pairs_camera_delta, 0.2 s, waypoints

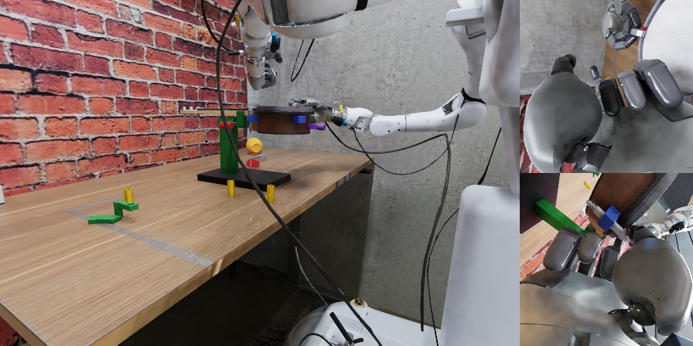R 124 -218 960, -51 36 -78, 86 11 -50, 10, tips -59 -153 225, -58 -170 224, -30 -140 134, -6 -137 139, 10 -146 127. L 55 -330 919, 77 -13 62, -36 72 59, 29, tips -60 151 218, -58 190 218, -28 153 120, -7 157 116, 12 161 110. Camera 242, 0 -98 -22

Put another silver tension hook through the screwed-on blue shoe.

R: position x=+0 y=+6 z=+1 rotation rx=+0.0 ry=-0.2 rz=+0.1 grip=-10 thumb thumb_x=+0 thumb_y=+0 thumb_z=+0 middle middle_x=+0 middle_y=+0 middle_z=+0 | L: position x=+0 y=+0 z=+0 grip=+2 thumb thumb_x=+0 thumb_y=+0 thumb_z=+0 index index_x=+0 index_y=-1 index_z=+0 middle middle_x=+0 middle_y=+0 middle_z=+0 ring ring_x=+0 ring_y=+0 ring_z=+0
